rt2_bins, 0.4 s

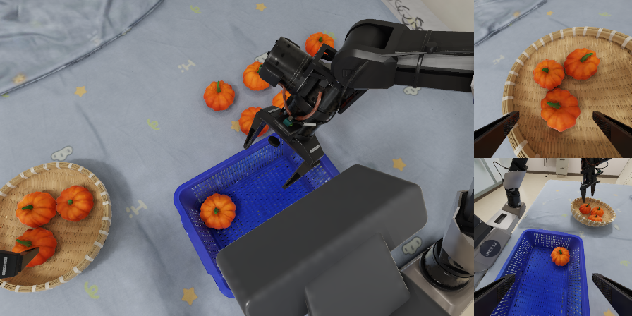R 307 -104 238, -8 56 -83, 99 15 1, 93. L 471 395 109, 36 -14 -92, -62 -77 -13, 90. Camera 176 46 747, 31 -20 -93, -54 -84 0

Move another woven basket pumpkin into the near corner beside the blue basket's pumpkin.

0 128 128 128 128 128 128 2 130 130 102 110 141 80 9
